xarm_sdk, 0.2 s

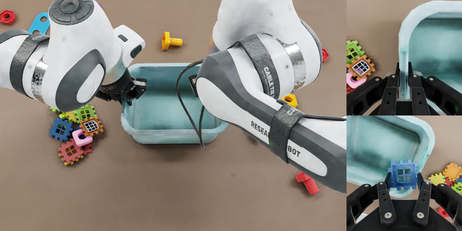R 494 -79 166, 1 7 -100, 40 -92 -6, 51. L 489 130 101, 1 -12 -99, 7 -99 12, 14. Camera 150 0 856, 38 2 -93, 6 -100 1
right.set_servo_cartesian([493.7, -78.8, 166.4, -176.7, -1.9, 23.4])
right.set_gripper_position(498)
left.set_servo_cartesian([489.3, 129.7, 100.8, 173.1, -0.3, 4.1])
left.set_gripper_position(139)

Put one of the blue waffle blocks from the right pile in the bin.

right.set_servo_cartesian([502.5, -38.5, 153.9, -179.6, 0.0, 31.7])
right.set_gripper_position(346)
left.set_servo_cartesian([489.5, 130.0, 100.8, 173.1, -0.4, 4.1])
left.set_gripper_position(1)
